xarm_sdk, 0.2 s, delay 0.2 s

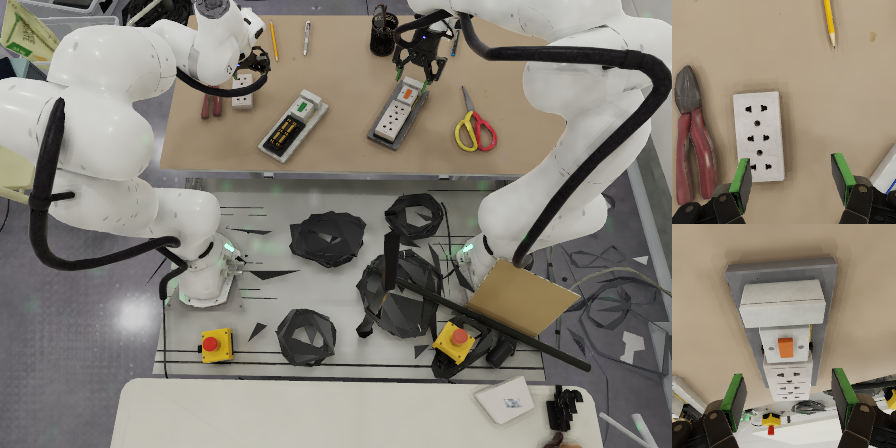R 449 -180 85, -36 20 -91, -49 -87 0, 72. L 478 284 94, 32 2 -95, 9 -100 0, 69. Camera -315 11 987, 35 2 -94, 1 -100 -2
right.set_servo_cartesian([448.5, -180.4, 85.3, 179.7, 24.0, -29.4])
right.set_gripper_position(740)
left.set_servo_cartesian([477.8, 284.4, 93.6, 179.8, -18.4, 4.9])
left.set_gripper_position(716)

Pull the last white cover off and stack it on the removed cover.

right.set_servo_cartesian([448.5, -180.6, 85.1, 179.7, 24.0, -29.4])
right.set_gripper_position(736)
left.set_servo_cartesian([458.0, 169.4, 97.5, 180.3, -17.8, 4.9])
left.set_gripper_position(781)
